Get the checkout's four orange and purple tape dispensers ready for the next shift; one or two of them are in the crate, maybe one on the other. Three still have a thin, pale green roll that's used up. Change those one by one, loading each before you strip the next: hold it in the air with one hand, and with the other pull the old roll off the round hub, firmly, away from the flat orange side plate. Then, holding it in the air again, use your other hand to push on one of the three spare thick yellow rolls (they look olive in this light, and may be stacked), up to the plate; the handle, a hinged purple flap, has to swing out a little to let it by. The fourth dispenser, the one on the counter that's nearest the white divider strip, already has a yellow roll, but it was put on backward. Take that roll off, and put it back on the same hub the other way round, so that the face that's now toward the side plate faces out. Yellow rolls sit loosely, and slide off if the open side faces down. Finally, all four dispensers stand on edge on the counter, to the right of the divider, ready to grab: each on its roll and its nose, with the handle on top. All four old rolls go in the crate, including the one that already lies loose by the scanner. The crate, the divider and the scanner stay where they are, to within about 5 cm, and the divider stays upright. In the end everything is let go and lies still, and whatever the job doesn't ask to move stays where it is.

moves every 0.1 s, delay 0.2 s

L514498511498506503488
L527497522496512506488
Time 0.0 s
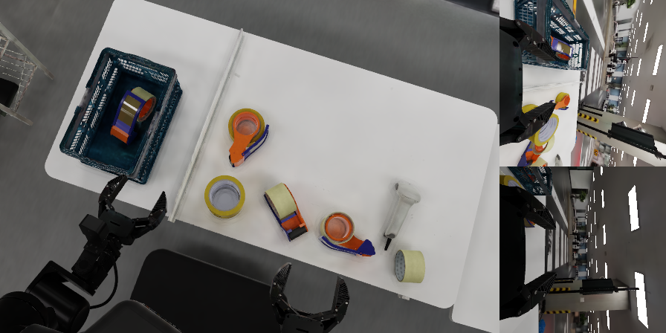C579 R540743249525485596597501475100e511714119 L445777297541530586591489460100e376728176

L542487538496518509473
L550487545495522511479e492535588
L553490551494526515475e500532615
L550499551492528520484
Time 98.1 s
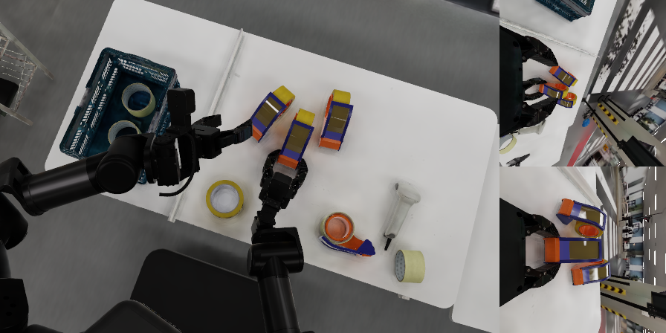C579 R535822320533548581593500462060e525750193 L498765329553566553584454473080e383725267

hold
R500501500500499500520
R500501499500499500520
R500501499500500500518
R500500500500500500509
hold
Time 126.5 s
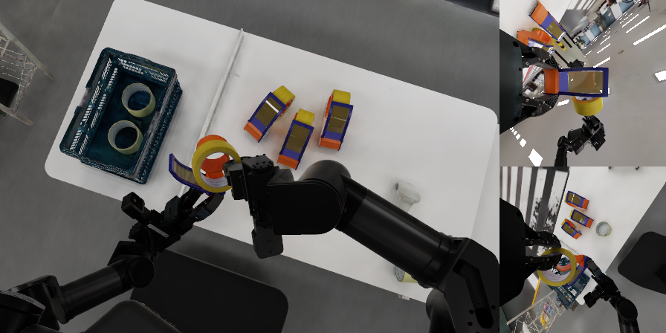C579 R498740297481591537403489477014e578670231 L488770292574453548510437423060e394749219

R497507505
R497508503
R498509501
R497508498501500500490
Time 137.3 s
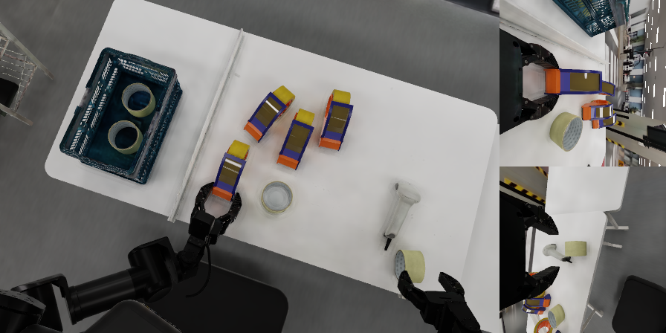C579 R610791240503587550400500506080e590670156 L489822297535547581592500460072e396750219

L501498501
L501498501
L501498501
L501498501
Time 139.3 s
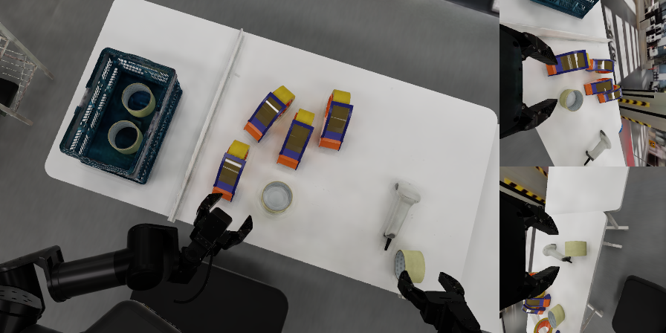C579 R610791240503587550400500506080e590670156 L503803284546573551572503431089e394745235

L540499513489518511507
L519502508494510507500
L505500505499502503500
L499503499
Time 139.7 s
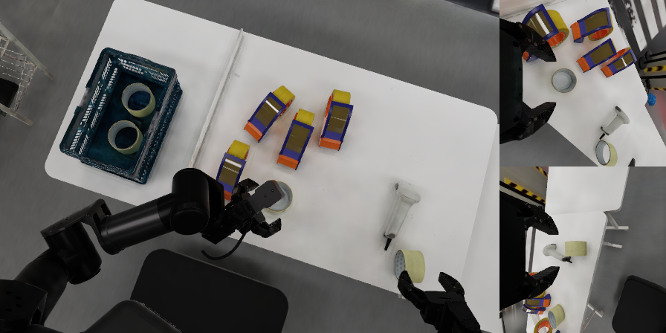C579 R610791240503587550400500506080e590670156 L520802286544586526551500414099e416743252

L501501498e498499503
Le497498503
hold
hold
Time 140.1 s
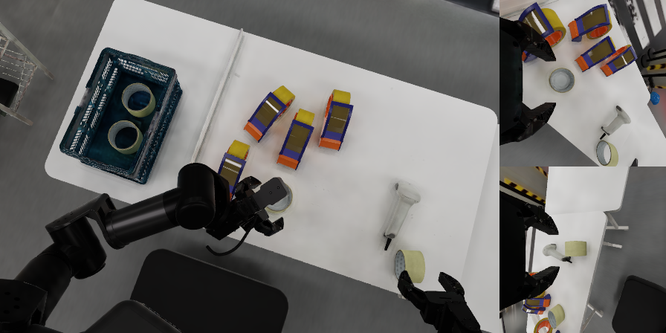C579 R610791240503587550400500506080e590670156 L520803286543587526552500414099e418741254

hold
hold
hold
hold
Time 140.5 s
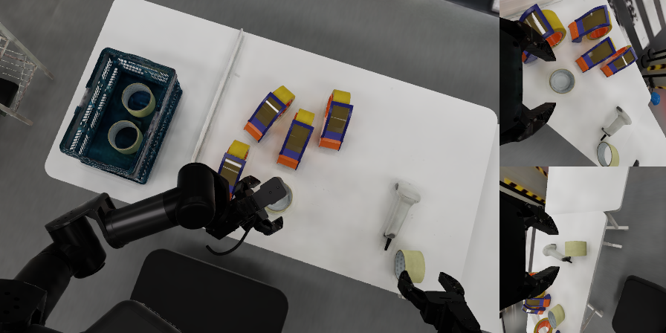C579 R610791240503587550400500506080e590670156 L519803286543587526552500414099e418741254

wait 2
L507506505
L514511511
L519520514
L519527515e517488514
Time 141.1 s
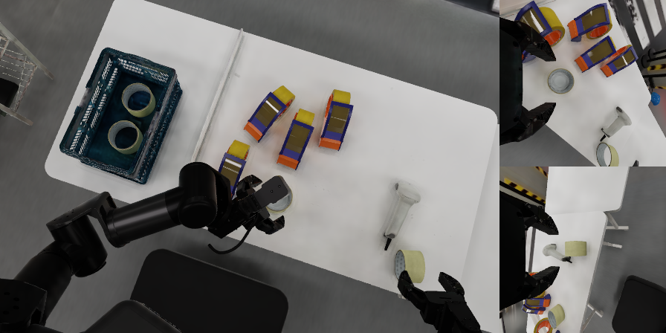C579 R610791240503587550400500506080e590670156 L522805288543587526552500414099e420740256

L510531507e510492510
L502530503
L499525498
L500518498
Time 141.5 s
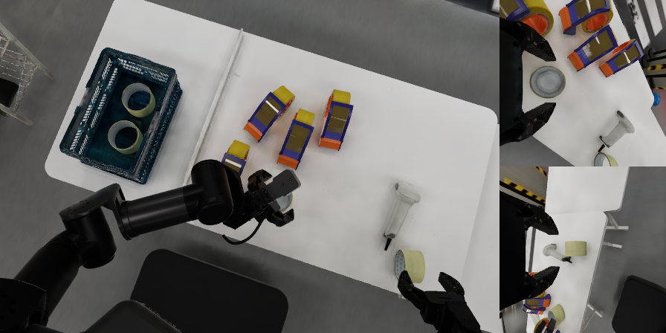C579 R610791240503587550400500506080e590670156 L527816292543587526552500415099e425737259

L501509498499501500460
L500504498499501500460
L501500500500500499460
L500500499500500500460
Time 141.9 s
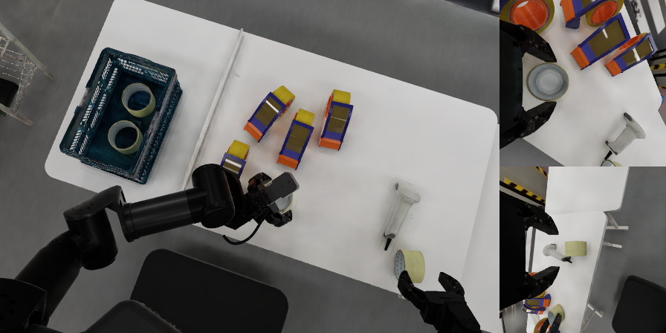C579 R610791240503587550400500506080e590670156 L527821291543587525551500414084e426738258

L500501499500500500460
L501500499500500500460
hold
hold
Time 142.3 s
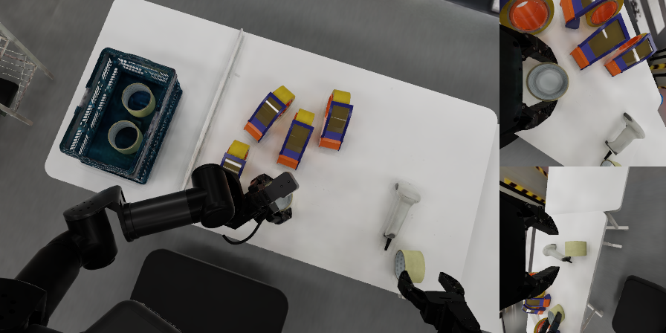C579 R610791240503587550400500506080e590670156 L527821291543587525551500414085e426737259

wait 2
L500486500
L500472500
L503455511
L503447521501498499490
L504444540502495499490
L506448547501493499490e512475526
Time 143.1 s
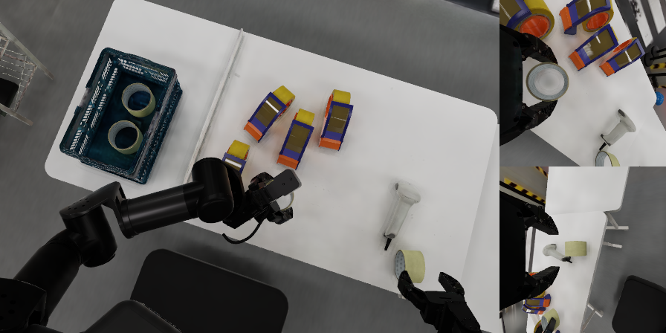C579 R610791240503587550400500506080e590670156 L527807294541587526553500415085e426735262

L506449554502492499490e513469530
L504451556502493500490
L502451553501493500490
L499451554501492499490
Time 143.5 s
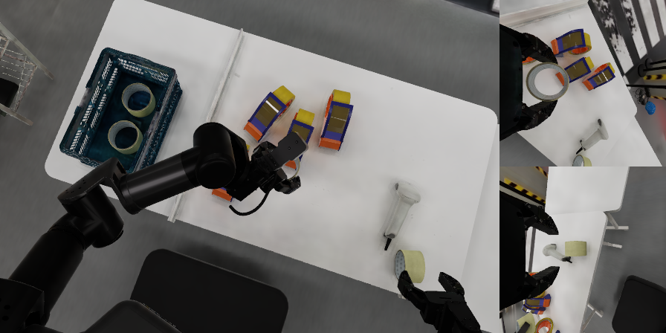C579 R610791240503587550400500506080e590670156 L529784315539587531561501421085e431723272

L489455554501491499490e501463525
L479458553501491500490e494463525
L461468552502490501490
L452476544501490500490
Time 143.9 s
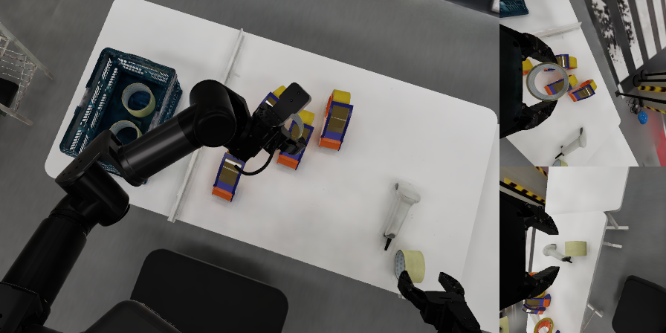C579 R610791240503587550400500506080e590670156 L526769334536586535569501428085e432713279

L442489535500490500490
L439495526500492500490e454500507
L436504518500493500490e448505502
L433508515501493501490
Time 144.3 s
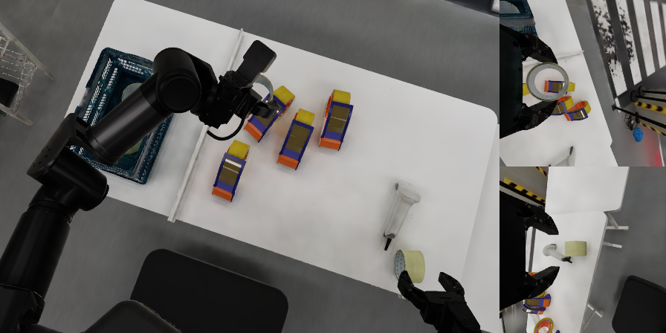C579 R610791240503587550400500506080e590670156 L504763348532586539578500438085e420710284

L436511510500493500490
L435511510500493500490
L436511510499493499490
L435511510499493499490
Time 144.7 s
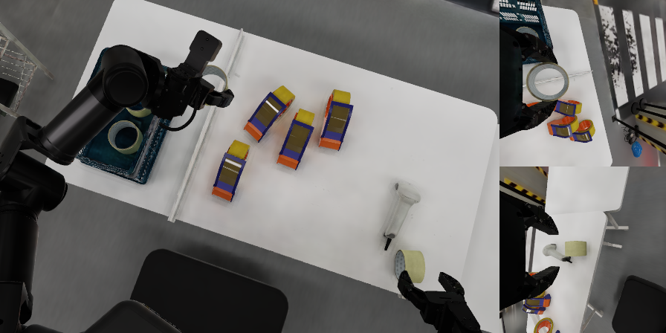C579 R610791240503587550400500506080e590670156 L476768354526586543584502446085e400712282

L434510511500493500490
L434510511500493500490
L435511510500493500490
L434511510500493500490
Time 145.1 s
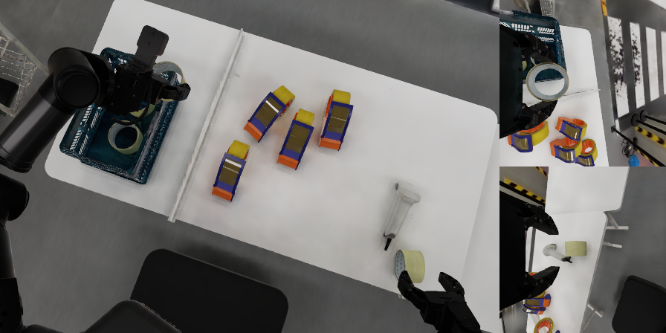C579 R610791240503587550400500506080e590670156 L450772359522587545589500455085e383712277

L451523507500495500490
L467535506500497500490
L487549499
L493554498
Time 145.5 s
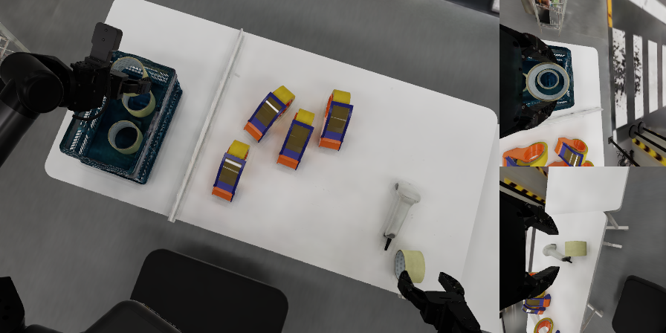C579 R610791240503587550400500506080e590670156 L430781363520586547592500461085e374711272

L501549496
L500543496
L499528499
L499520498
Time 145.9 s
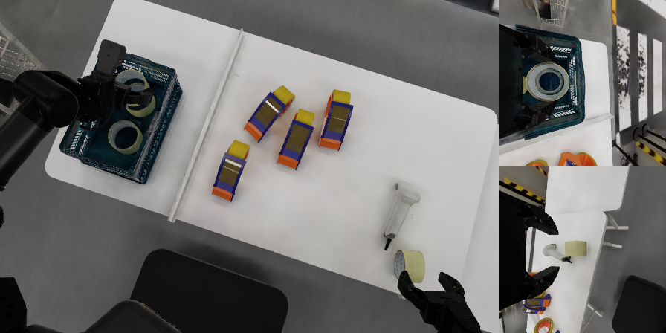C579 R610791240503587550400500506080e590670156 L428800363519586547592500461085e375716270

L500509500
L501504499
hold
hold
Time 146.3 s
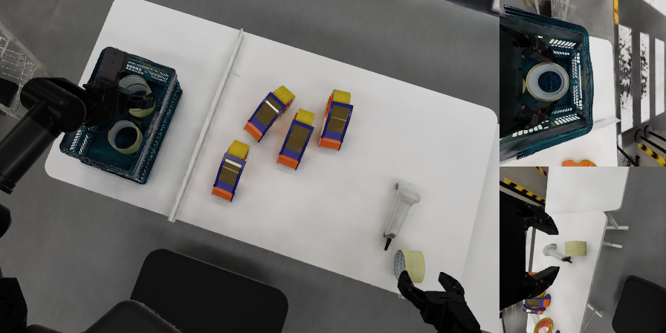C579 R610791240503587550400500506080e590670156 L428805362519587546592500462085e377718269

hold
R501509495 L500499500500500500514
R502518490 L500499500500500500512
R501532488 L500499500500500500510
R501539491499499501500 L500499500500500500505
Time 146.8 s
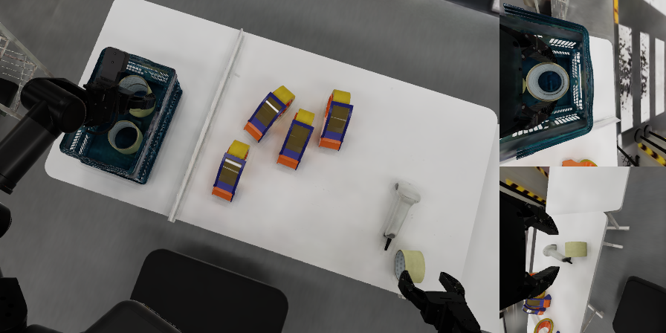C579 R611795238503586551400500506080e591673158 L428805362519587546592500462093e377718269

R501536499
R501530506
R500521510
R500517507
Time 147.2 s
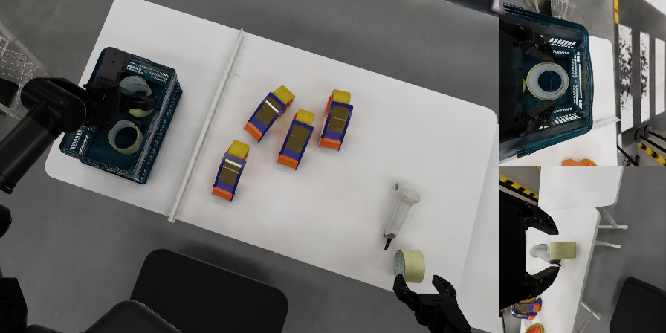C579 R612807239502586550400499505080e592678162 L428805362519587546592500461095e377718269

R501510502499500500460
R500505499499500500460
R500502499500500500460
R499501500500500500460
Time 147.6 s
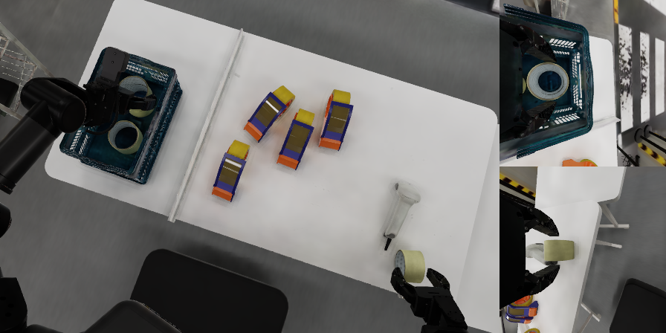C579 R612810241502587550400499505053e593682166 L428805362519587546592500461095e377718269

R499502499500500500460
R499502499500500500460
R499501499500500500460
hold
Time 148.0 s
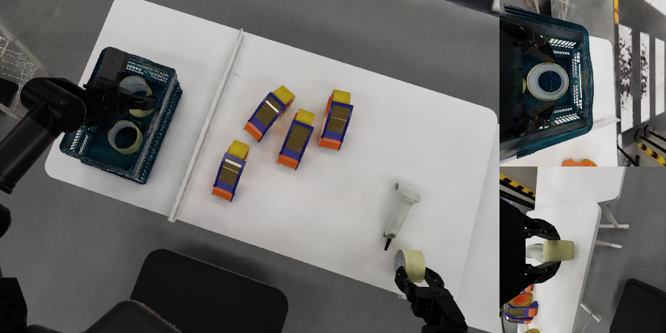C579 R612811241502587550400499505050e593682165 L428805362519587546592500461095e377717269

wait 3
R500486499 L500484500
R500472500 L500467500
R494454509502500501490 L501451504
R484445517503500502490 L502446502
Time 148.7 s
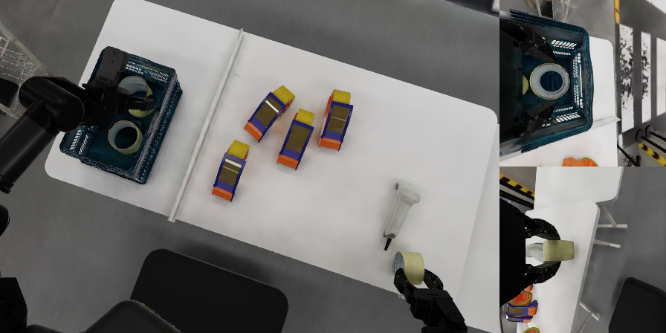C579 R611807239502587548400499505050e592679163 L428799362518587545592500462095e375716270

R467447527505501503490 L523456491498500493500
R457454535507501504490 L544468481494500486500
R445466538508500506490 L557482471492500482500
R445473538508501506490 L559486470492499481500e511521493
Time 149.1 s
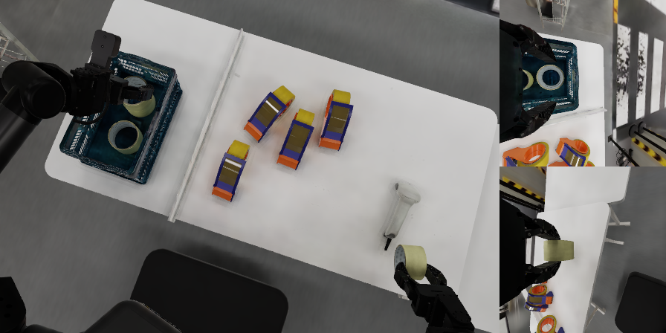C579 R600788247499585553400495507050e591672157 L436781358527587542592489462095e373713270

R441480539508501507490 L560489468491499481500e514524491
R440482541508501507490e506509517 L561488468490499480500
R439485539507501506490e507513521 L558489467489499480500
R439488537507501506490 L558491464488500480500
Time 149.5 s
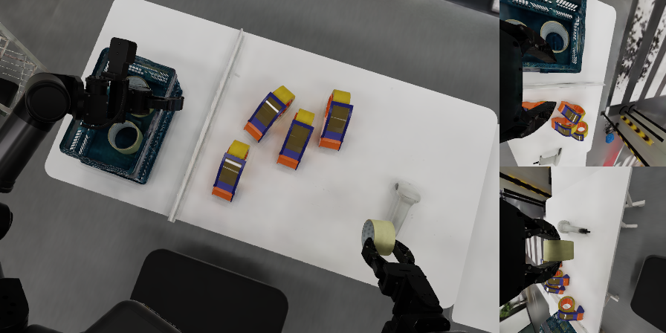C579 R578780263494579561401486509050e591674160 L461775345550581531585460467095e378720267

R438489537507501507490 L556493460485500480500
R439489537507501507490 L555493458483499480500
R439489537508501507490 L551496456481499480500
R439489537507501507490 L549498452479500480500
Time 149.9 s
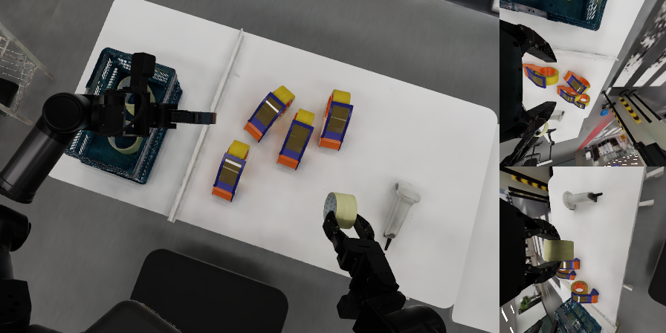C579 R554776278490572568403477510050e593683170 L485770329572567516569431479095e384728263

R442491534506501507490 L546500450478501480500
R445490533507501507490 L544500450477501480500
R463493525505501504490e490532520 L535503458480501484500
R476496516503501503490e491524512 L528504466484501488500
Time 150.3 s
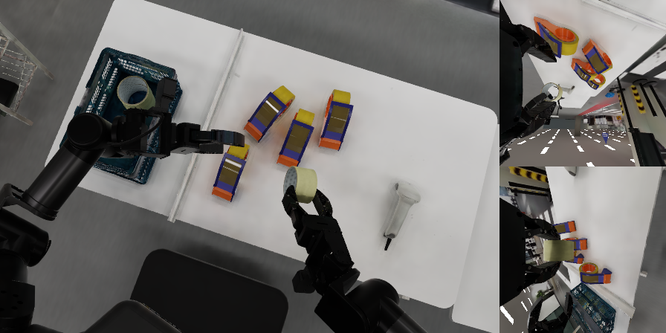C579 R531772292485564575406467509050e592696182 L504768309589545497545411503095e390736257

R492496509 L514503482492500494500
R498497504 L505503492497500498500
R502498502
R502498502
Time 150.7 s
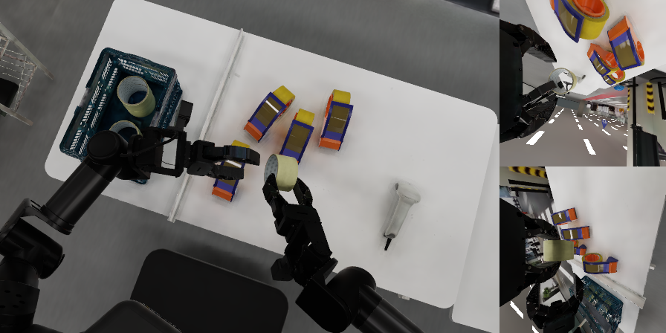C579 R524772296484562577407465509050e590703187 L511768300593535491536408515095e395740253

R502498502
R501498502
hold
hold
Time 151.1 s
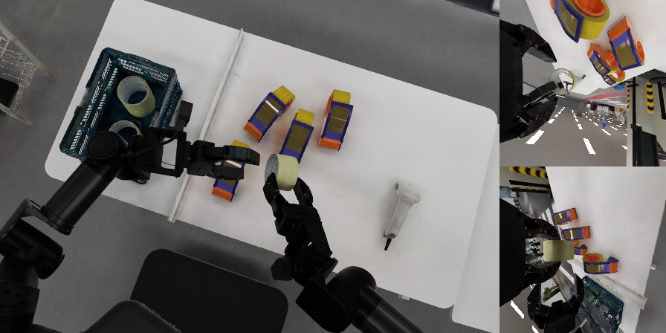C579 R524772296484562577407465509050e590703187 L511769300593535491536408516095e395740253

hold
L511505500
L522509499
L531511497
L534513497
L528510497
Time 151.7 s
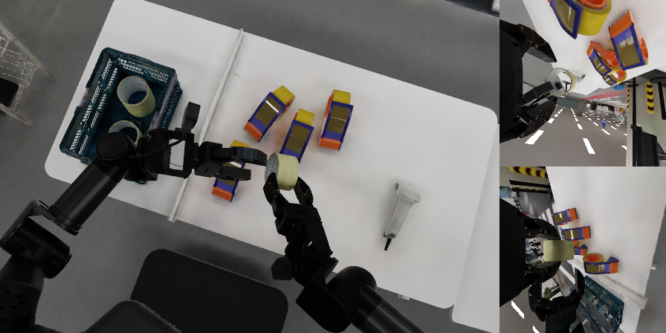C579 R524771296484562577407465509050e590703187 L518772300594534491535408516095e400741253

L520507498
L509504500500500501460
L503502500500500501460e499497504
L500501500500500501460e496497504
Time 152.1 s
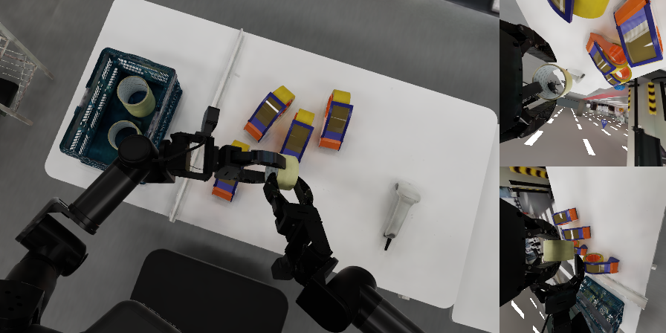C579 R525771296484562577407465509050e590703187 L527775299594534491535408516091e406741255

L500500500501500501460
L500500500500500501460
L500501499500501500460
hold
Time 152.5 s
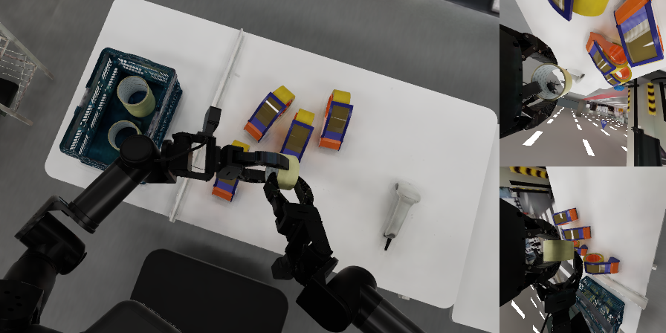C579 R525771296484562577407465509050e590703187 L527774299593535491536408516085e406741255

hold
hold
hold
R500500499500500500530
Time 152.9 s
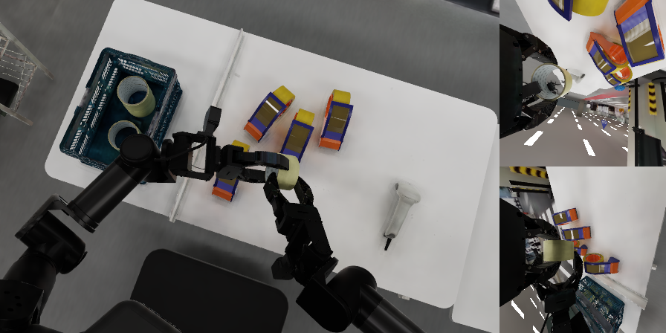C579 R525771296484562577407465509050e590703187 L527775299593535491536408516085e406740256

R500500499500500500530
R500500500500500500527
R501501500500500500513
hold
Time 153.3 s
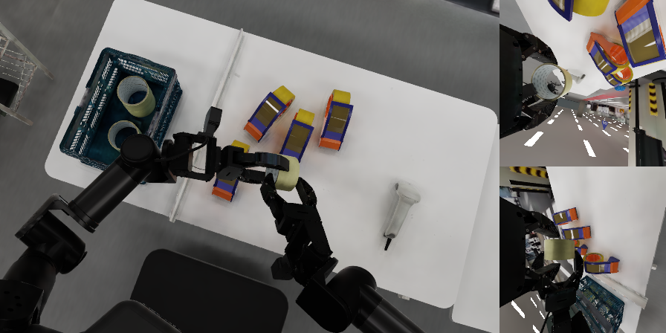C579 R524771296484562577407465509076e590703187 L527775299593535490536408516085e406740256

hold
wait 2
R503491488
R505482477
R504475469
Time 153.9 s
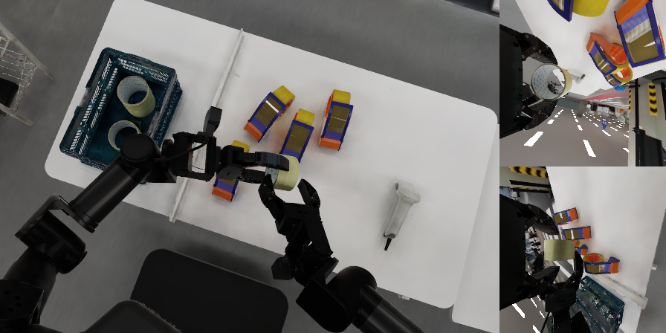C579 R525770295484562577407465509079e591701184 L527775299593535491536408516085e406740256

R504473467
R503479477
R500485488 Le494497504
R498492496 L483497506504503502490e485490512
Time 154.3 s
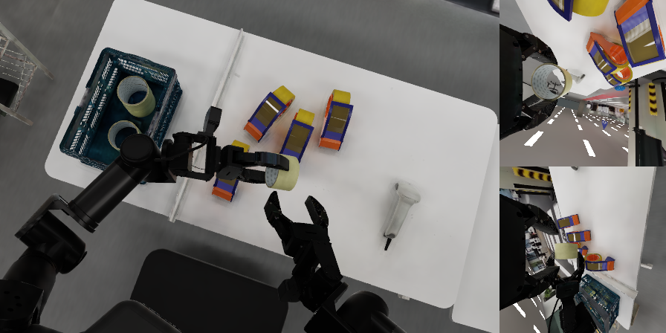C579 R528761283485562577407465509079e593692176 L527775299593535491536408516085e405740257

R499496500 L468495511509507504490
R499498501 L452490521513510504490
R499498501 L444488525515511505490
R499498501 L439488529516511506490
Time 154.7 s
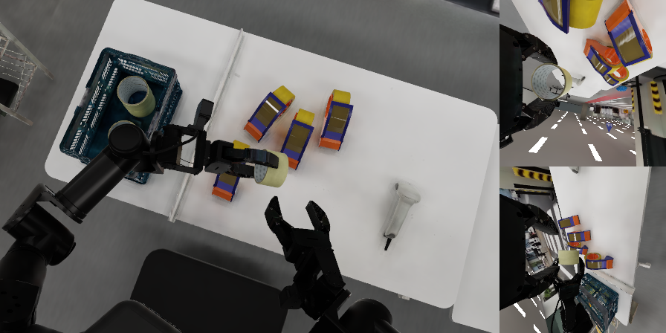C579 R528760282484562577407465509079e594689174 L516773302591539486540408502085e399734262

R499498501 L441487527515512505490
R499498501 L440487527515512505490
L439487527515512506490
L440487526516513507490
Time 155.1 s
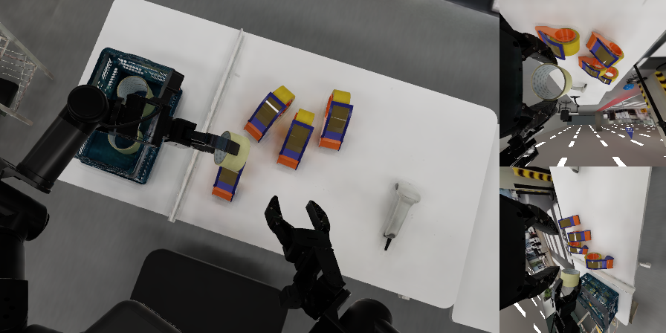C579 R528759282484562577407465509079e594689174 L490769313584550480544414474085e389721272

L440487525516513508490
L440490521516515510490e473455511
L439495519517517512490e474455507
L437503515518519518490
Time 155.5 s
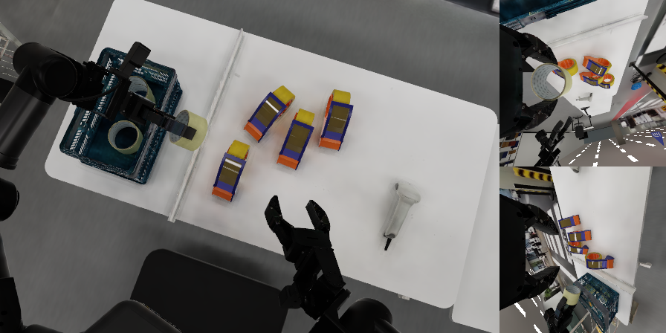C579 R527759282484562577407465509079e594689174 L465764324574563478546428448085e380706278

L437507512518521522490
L444512506518522525490
L448518502517521528490
L454522497515520530490
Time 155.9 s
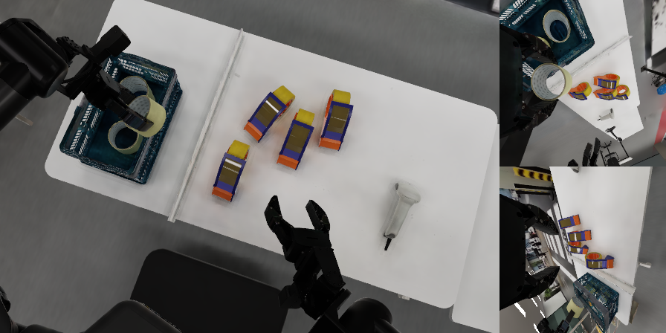C579 R527759282484562577407465509079e594689174 L438767332545588482544461419085e373693280

L456523497515520530490
L469534495511515522490
L480544494506509514490
L490553493501504507490
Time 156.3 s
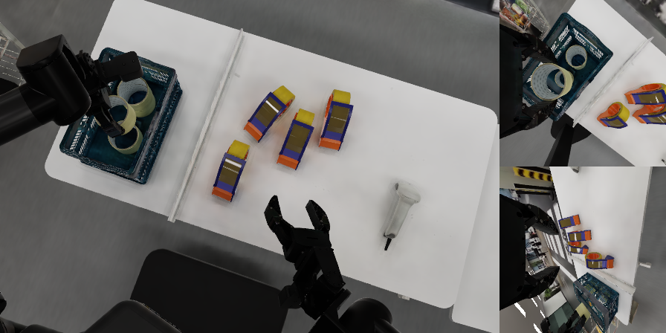C579 R527759282484562577407465509079e594689174 L421776333505600498531497405085e373690280

L497555494
L497549495
L498541496
L499529497
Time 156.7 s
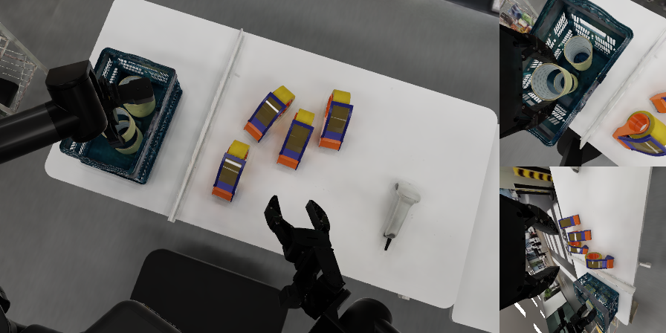C579 R527759282484562577407465509079e594689174 L419796332498600500527500404085e375697280

L499521497
L499510499
L499504498
hold
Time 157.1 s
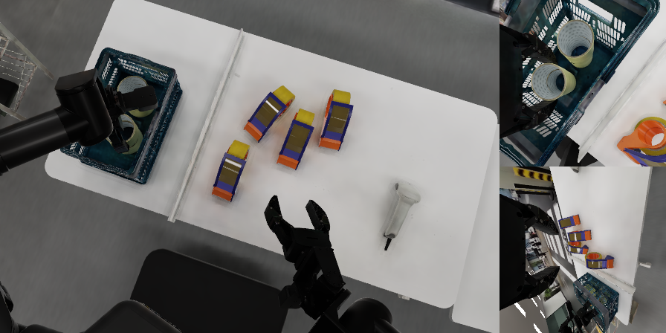C579 R527759282484562577407465509079e594689174 L419805332498600499528500404085e378701279

hold
hold
hold
hold
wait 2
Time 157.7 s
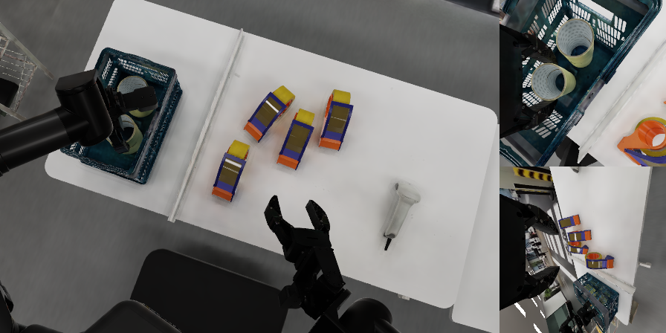C579 R527759282484562577407465509079e594689174 L418805332498600499527500404085e378701279

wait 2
L500500500500500500514
L500500500500500500512
L500500500500500500510
L500500500500500500505
hold
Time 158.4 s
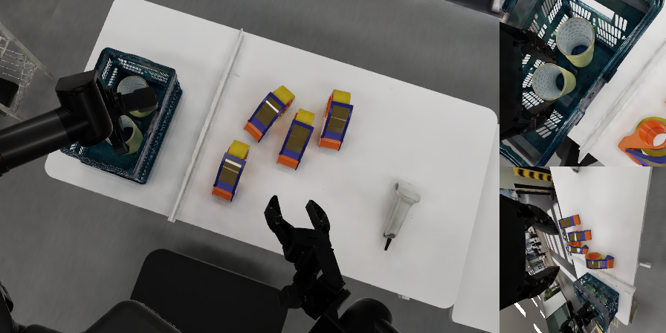C579 R527759282484562577407465509079e594689174 L418805332498600499527500404094e377701279

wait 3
L500483500
L500467500
L502451503
L503446502
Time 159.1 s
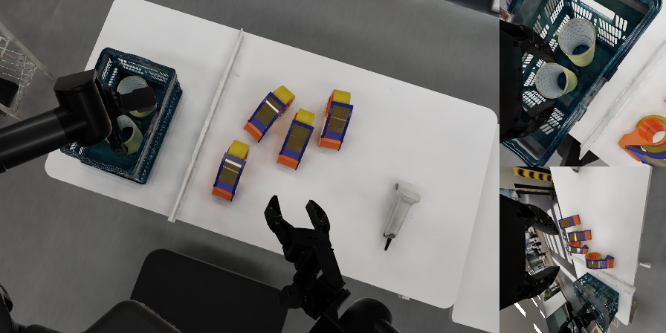C579 R527759282484562577407465509079e594689174 L418799331498600499528499404095e376698280

L502453503
L501463503
L500481501
L501493502
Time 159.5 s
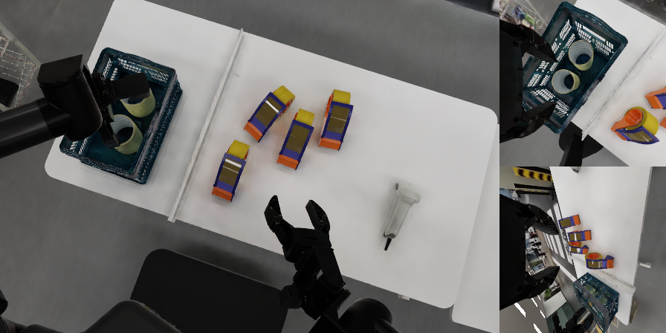C579 R527759282484562577407465509079e594689174 L418781331499600499527499404095e373691280

hold
hold
hold
hold
